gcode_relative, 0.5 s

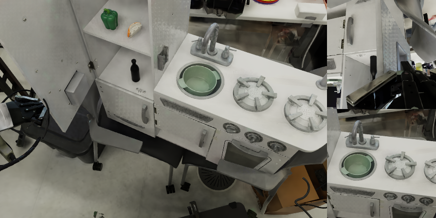R 734 266 292, 51 -63 -59, 79 61 2, 1. Camera 207 12 1034, 51 -11 -86, -21 -98 0

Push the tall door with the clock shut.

G91 G1 X-20.7 Y-94.2 Z-6.8 A2.8 B2.3 C7.4 S0.7
